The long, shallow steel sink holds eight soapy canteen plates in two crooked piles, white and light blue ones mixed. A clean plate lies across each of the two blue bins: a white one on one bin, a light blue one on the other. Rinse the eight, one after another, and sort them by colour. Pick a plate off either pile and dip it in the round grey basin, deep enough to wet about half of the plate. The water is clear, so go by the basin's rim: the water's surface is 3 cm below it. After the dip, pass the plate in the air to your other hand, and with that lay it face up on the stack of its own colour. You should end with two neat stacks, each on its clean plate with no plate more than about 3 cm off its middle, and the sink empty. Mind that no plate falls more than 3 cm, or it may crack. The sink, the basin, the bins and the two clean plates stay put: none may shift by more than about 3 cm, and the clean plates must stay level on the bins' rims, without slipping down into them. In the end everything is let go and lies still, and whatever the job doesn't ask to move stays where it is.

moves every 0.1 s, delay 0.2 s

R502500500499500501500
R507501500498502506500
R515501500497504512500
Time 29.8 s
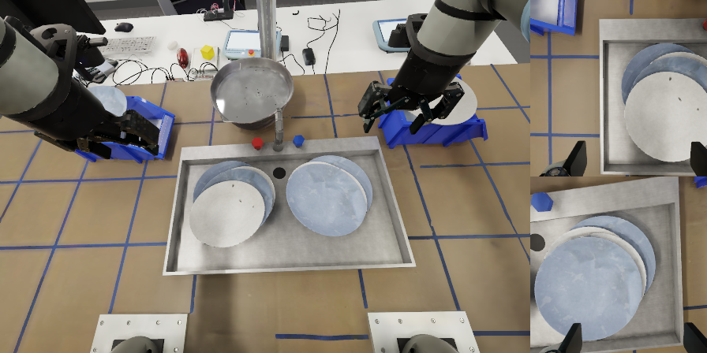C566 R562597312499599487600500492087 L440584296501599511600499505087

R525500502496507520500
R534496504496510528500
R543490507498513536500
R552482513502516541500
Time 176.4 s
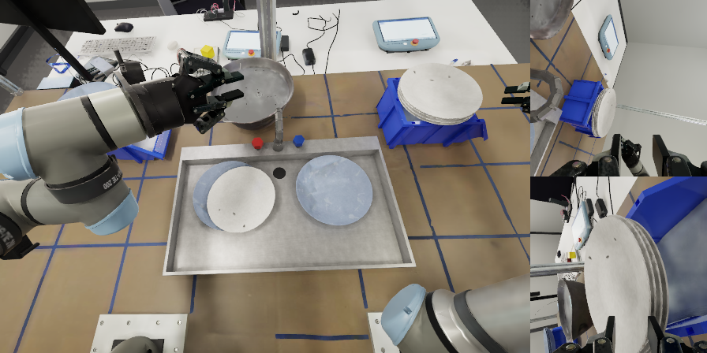C566 R660618357428551547544586474032 L490571325578527557514404526030

R500498500
hold
hold
hold
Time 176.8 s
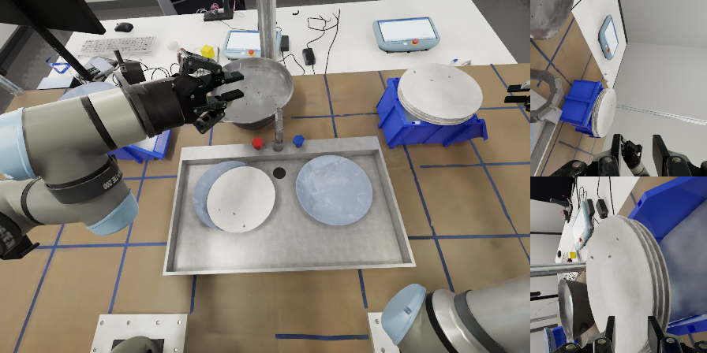C566 R660617356428551547544586474032 L490571325578527557514404526030

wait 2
L501502500499499500500
L504510499496498500500
L509523498492495500500
L515539495486492500500
L520556492480489500500
L524571487475485500500
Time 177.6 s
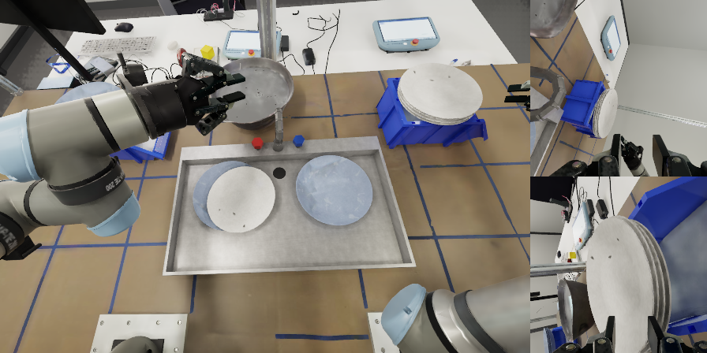C566 R660617357428551547544586474032 L491574324576529558513406530030

L526585480472481500500
L526595472469478501500
L523603463468474502500
L519608453468471504500
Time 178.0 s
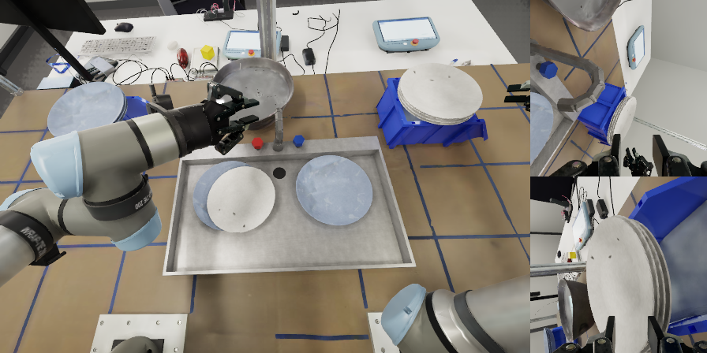C566 R660617357428551547544586474032 L497591321569541560508414550030

L512609445470469506500
L504607437473467507500
L495601431476466508500
L487593428480466509500
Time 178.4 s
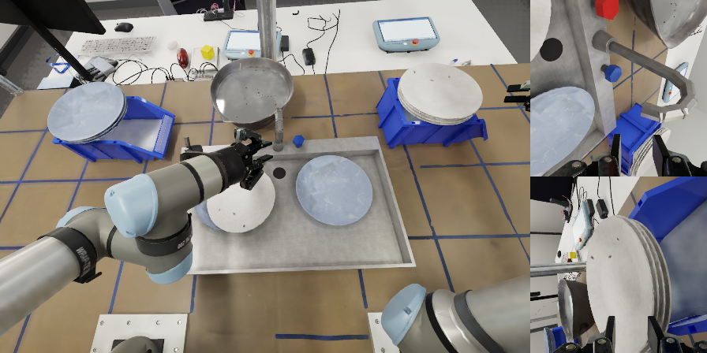C566 R660617357428551547544586474032 L502617310552560561495431572030

L479583427485466510500
L473571428490468511500
L468559432494470511500
L465547437498473510500
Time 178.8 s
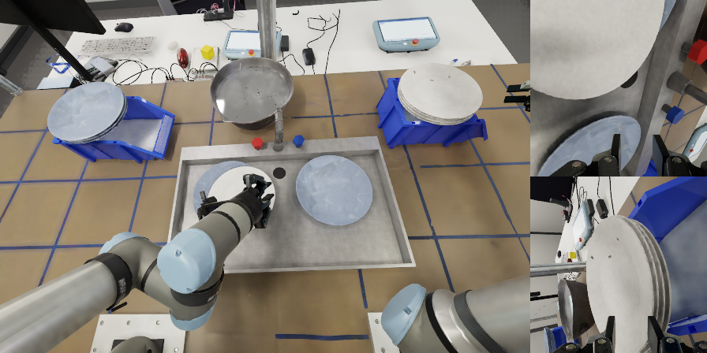C566 R660617357428551547544586474032 L499639293530573562478442579030

L465536445500476509500
L468526453502479507500
L472518463503484506500
L479512474503488504500
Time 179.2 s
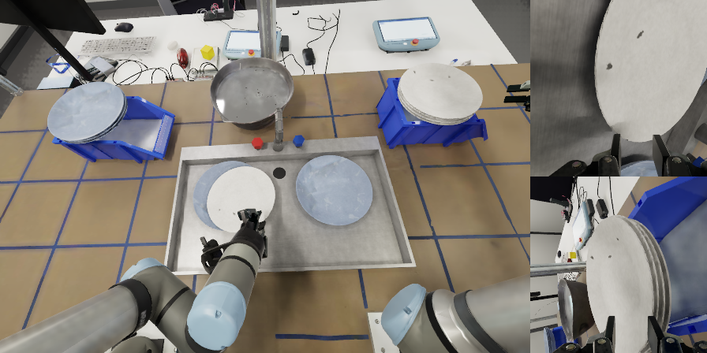C566 R660617357428551547544586474032 L491650278510576564466442574030

L486507483502493503500
L492504491502496502500
L496502495
L498501498
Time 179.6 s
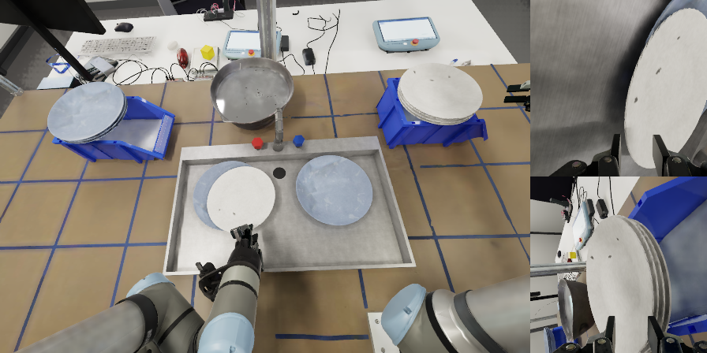C566 R660617357428551547544586474032 L486652272501575567461439569030

L499501499
hold
hold
hold
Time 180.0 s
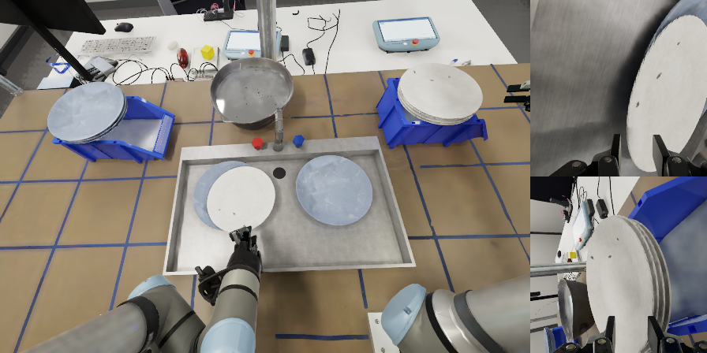C566 R660617357428551547544586474032 L486653272500574567461438568030

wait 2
L501505503501500499500
L501510506502500499500
L502515509503500499500
L501514509503499500500
L501515511
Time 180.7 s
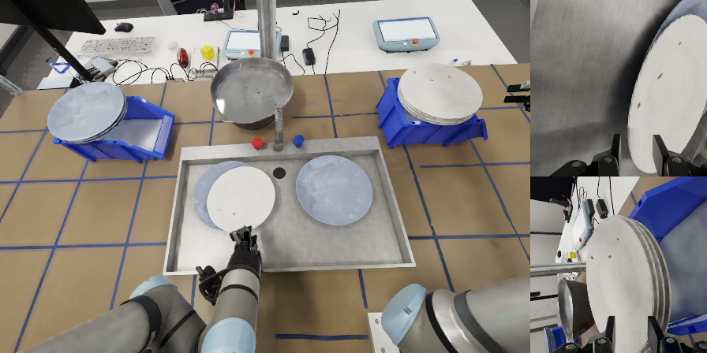C566 R660617357428551547544586474032 L486654272500573568461438568030

L500515513
L501515515
L500516517
L500513514
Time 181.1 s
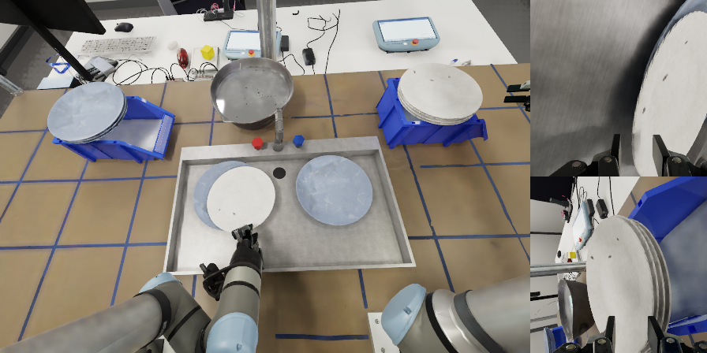C566 R660617357428551547544586474032 L486658275500572569461436566030

L500511512
L500508509
L501506507500500500469
L501505506500500500469
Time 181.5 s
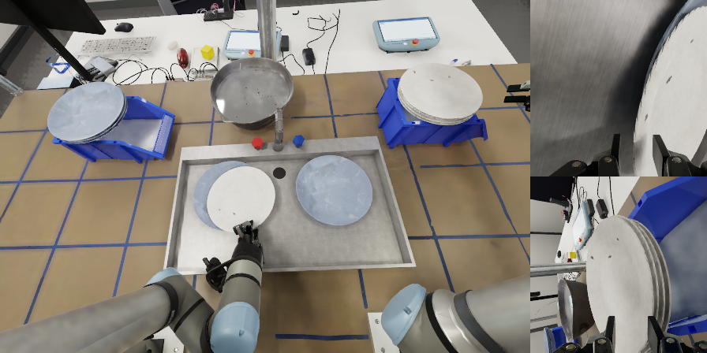C566 R660617357428551547544586474032 L486661278499572569461436566030

L501504505500500500469
L501502503
L500501502500500499476
L500501501500501500484
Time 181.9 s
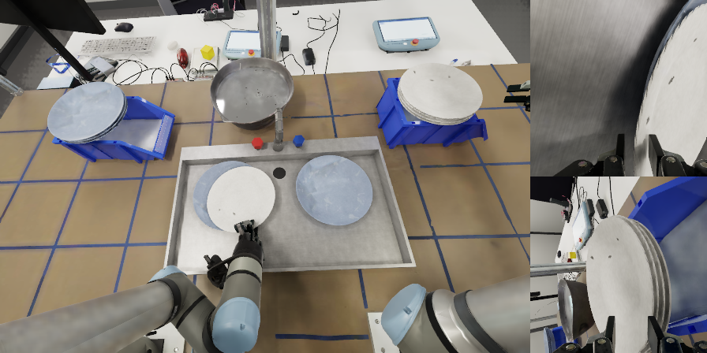C566 R660617357428551547544586474032 L486662279499572570461436566015

L500501501500501500484
L500501500500501500485
L500496500
L500490499
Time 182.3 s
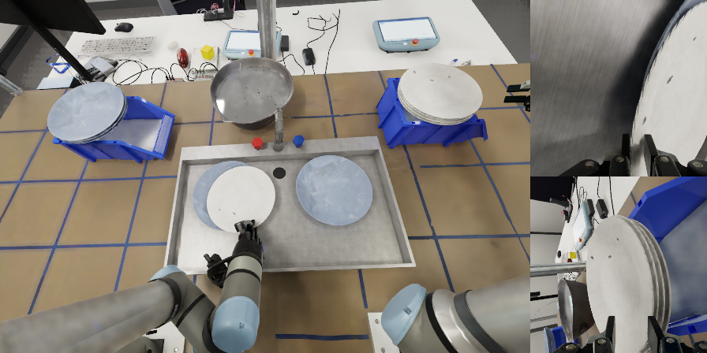C566 R660617357428551547544586474032 L486662280500572570461436566015

L500484499
L500479499
L500476500
L500475500
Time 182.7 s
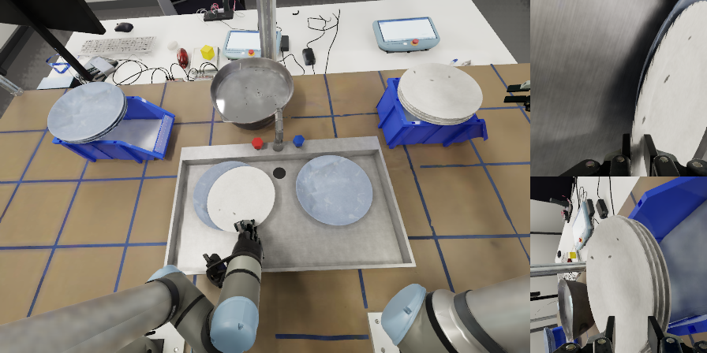C566 R660617357428551547544586474032 L486660280500572570461436566013

L501476500
L501475500
L501475500
L501475500
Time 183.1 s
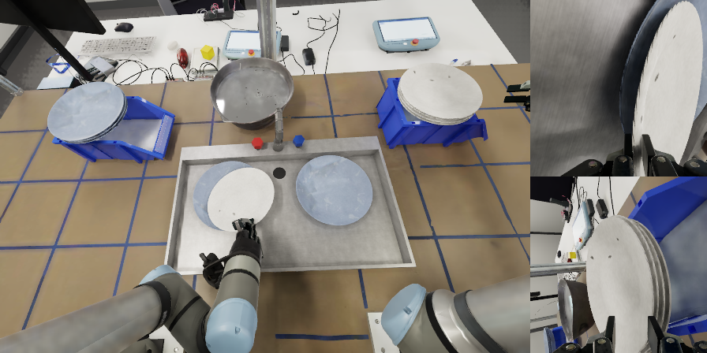C566 R660617357428551547544586474032 L486654280500572570461436566010

L501474500
L501474500
L501474500
L501475500
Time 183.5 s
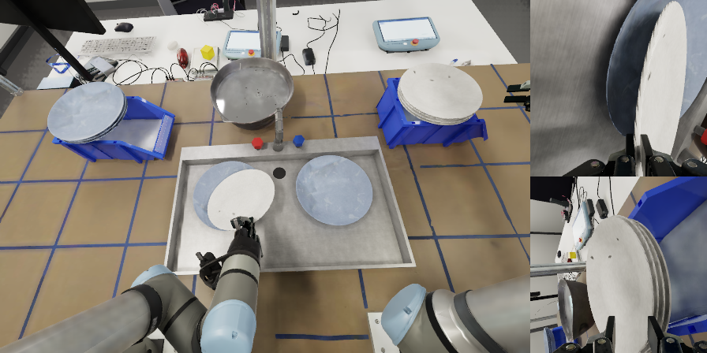C566 R660617357428551547544586474032 L486648279500572569461436566008

L501475500
L500475500
L500474501
L500474501
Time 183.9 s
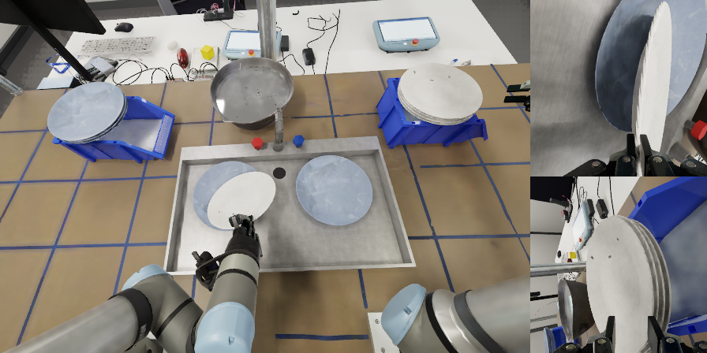C566 R660617357428551547544586474032 L486643279500572569461436566006

L500474501
L500474501
L500475501
L501480500
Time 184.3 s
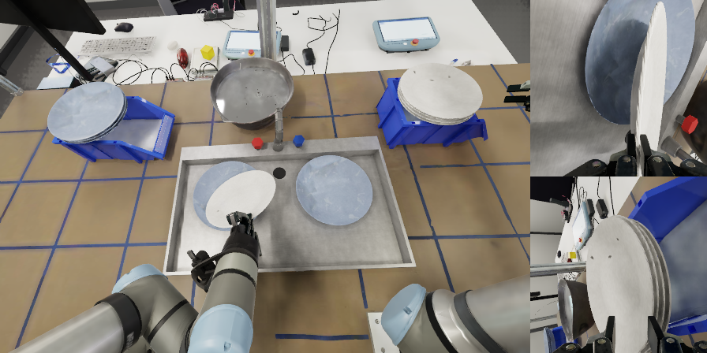C566 R660617357428551547544586474032 L486637279500572569461436566006

L501486500
L501491500
L501495500
L500497501
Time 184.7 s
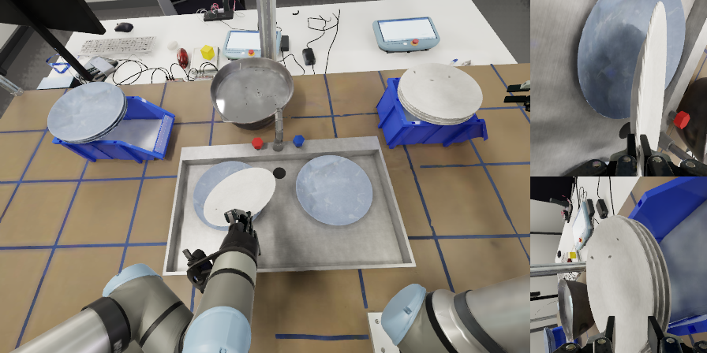C566 R660617357428551547544586474032 L486633279500572569461436566006

L500498501
hold
hold
hold
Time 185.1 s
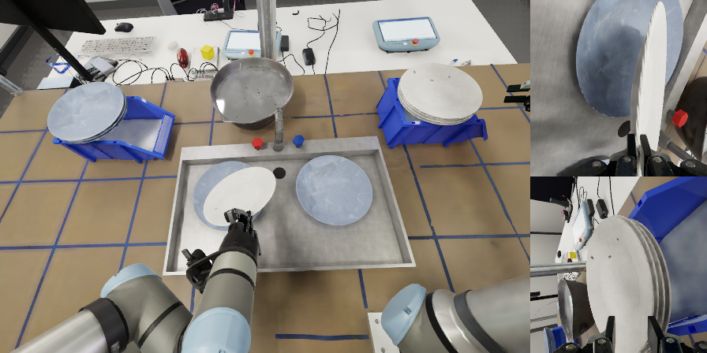C566 R660617357428551547544586474032 L486632280500572570461436566006

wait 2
L499499504
L497493514500502501493
L493483530501504503493
L486472549502507505493
L478460566503509508493
L468449580505511510493
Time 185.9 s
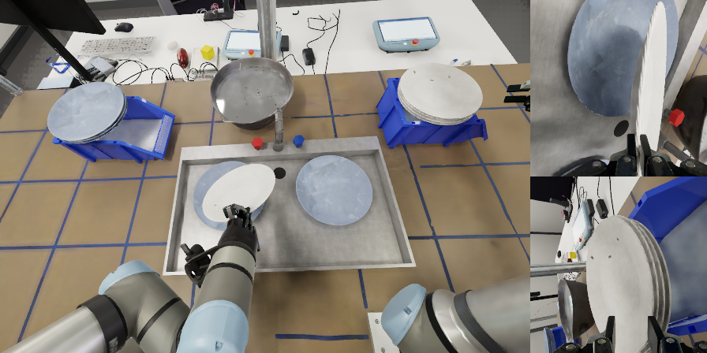C566 R660617357428551547544586474032 L485629284501572570463435567006

L458440588506513512493
L449434590508514513493
L442432586509513514493
L441434577509512514493
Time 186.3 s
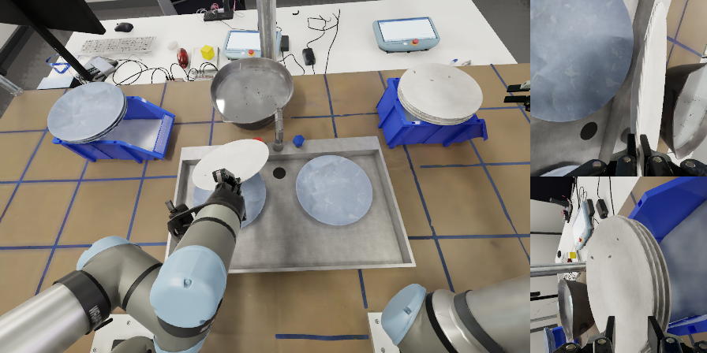C566 R660617357428551547544586474032 L478617303501569573475430567006

L445441563508510513493
L456454546506508510493
L470469530504505507493
L483482517502503504493
